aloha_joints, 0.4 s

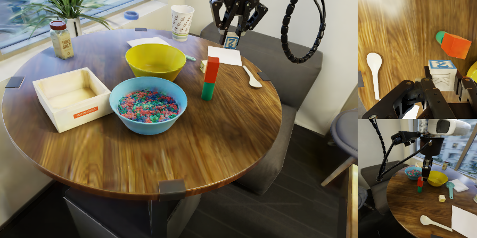R joints 13 6 -20 -100 4 108 41, 599 -56 161, 3 3 -100, 77 64 4, 30. Camera 423 516 397, 34 -67 -66, -85 -52 10
[0.231, 0.110, -0.354, -1.753, 0.067, 1.883, 0.722, 0.35]

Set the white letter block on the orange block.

[0.273, 0.163, -0.340, -1.687, 0.053, 1.843, 0.971, 0.00]
